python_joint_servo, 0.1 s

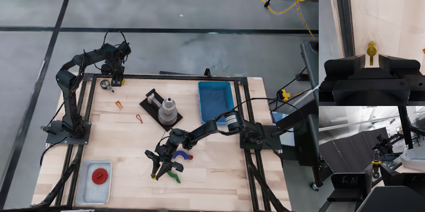R joints 10 133 67 75 -54 29, -219 37 155, -88 46 10, 39 84 -38, 16. L joints 60 115 84 -58 0 -121, 323 261 59, 1 0 -100, -100 1 -1, 22. Camera -297 23 1031, 42 1 -91, 3 -100 1
right.servo_j([0.181, 2.329, 1.177, 1.308, -0.936, 0.510])
right.gripper.move(0.016)
left.servo_j([1.053, 2.006, 1.467, -1.019, 0.002, -2.110])
left.gripper.move(0.022)

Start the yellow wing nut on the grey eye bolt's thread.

right.gripper.move(0.000)
left.servo_j([1.050, 2.015, 1.458, -1.002, 0.002, -2.112])
left.gripper.move(0.021)
